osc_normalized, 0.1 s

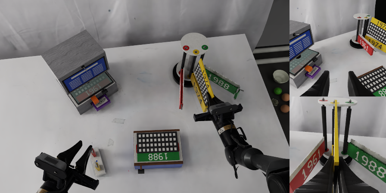R 392 -249 168, 98 12 -16, 12 -99 0, 4. L 213 161 301, 82 -48 -29, -51 -86 -3, 24. Camera 3 7 944, 47 -3 -88, -11 -99 -2

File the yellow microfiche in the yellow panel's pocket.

[0.001, -0.001, 0.002, 0.000, 0.000, 0.000, 1.00, 0.000, 0.000, 0.000, 0.000, 0.000, 0.000, 0.49]
